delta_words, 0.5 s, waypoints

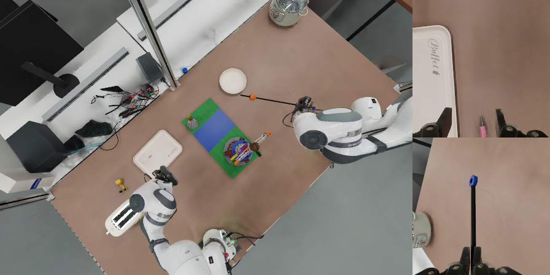R 433 767 260, 31 76 57, -22 64 -73, 6. L -231 998 -94, 11 97 20, 68 8 -73, 48. Camera 1181, 0 99 14, 100 0 0

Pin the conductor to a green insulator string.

R right 0 close 6 L left 67 down 80 near 66 tipnear 9 ccw 13 tipleft 1 open 1
